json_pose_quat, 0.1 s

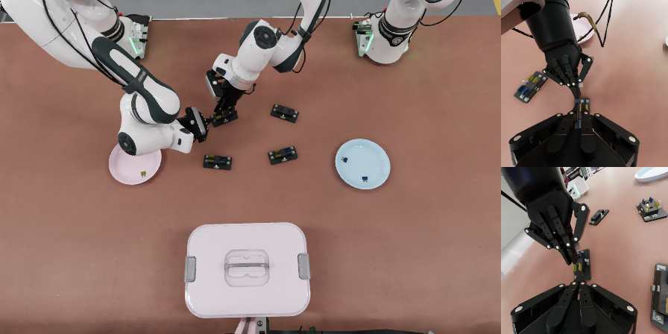R 328 -148 42, -56 52 -65, 83 37 -42, 0. L 303 -113 69, 12 -46 -88, -92 -39 8, 10. Camera 869 28 1034, -35 -3 -94, -1 100 -2
{"right": {"position": [0.328, -0.148, 0.042], "rotation": [0.420, -0.561, -0.713, -0.032], "gripper": 0.000}, "left": {"position": [0.303, -0.113, 0.069], "rotation": [0.167, 0.812, -0.528, 0.183], "gripper": 0.010}}

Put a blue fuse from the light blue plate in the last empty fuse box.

{"right": {"position": [0.326, -0.150, 0.053], "rotation": [0.415, -0.564, -0.713, -0.033]}, "left": {"position": [0.293, -0.101, 0.075], "rotation": [0.165, 0.816, -0.525, 0.178]}}
